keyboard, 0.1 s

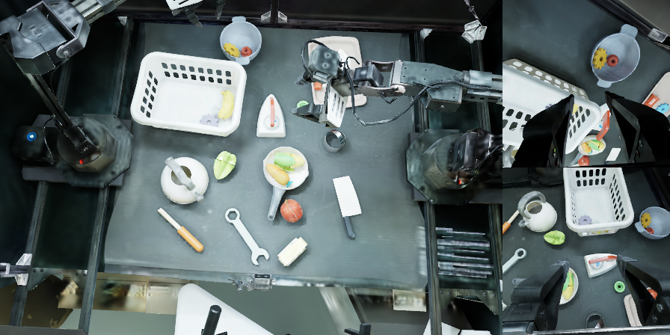R 97 741 353, -74 65 16, 21 0 98, 59. L -108 808 592, 9 99 5, 89 -10 45, 39. Camera 1003, 0 97 26, 100 0 0

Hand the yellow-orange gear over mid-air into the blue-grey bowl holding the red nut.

L> w1
